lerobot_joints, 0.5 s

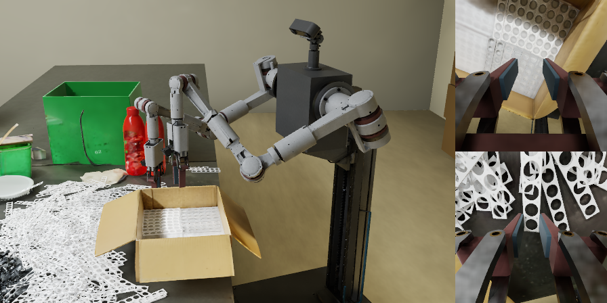R joints 163 -107 -98 -44 2 119 57, 589 -75 42, -1 -2 -100, -60 -80 2, 20. L joints -150 -98 132 -83 -36 133 -65, 564 178 174, 3 11 -99, 16 -98 -10, 34. Camera 941 1678 839, -32 -88 -34, -94 34 0
{"right_j1.pos": 162.9, "right_j2.pos": -107.5, "right_j3.pos": -98.0, "right_j4.pos": -44.0, "right_j5.pos": 1.9, "right_j6.pos": 118.7, "right_j7.pos": 57.2, "right_grip.pos": 26, "left_j1.pos": -150.3, "left_j2.pos": -97.9, "left_j3.pos": 132.1, "left_j4.pos": -82.9, "left_j5.pos": -36.4, "left_j6.pos": 133.1, "left_j7.pos": -64.8, "left_grip.pos": 43}

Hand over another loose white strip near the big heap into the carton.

{"right_j1.pos": 162.1, "right_j2.pos": -107.1, "right_j3.pos": -98.0, "right_j4.pos": -45.3, "right_j5.pos": 2.1, "right_j6.pos": 118.7, "right_j7.pos": 56.9, "right_grip.pos": 23, "left_j1.pos": -153.3, "left_j2.pos": -107.5, "left_j3.pos": 135.9, "left_j4.pos": -86.6, "left_j5.pos": -32.8, "left_j6.pos": 137.9, "left_j7.pos": -88.1, "left_grip.pos": 44}
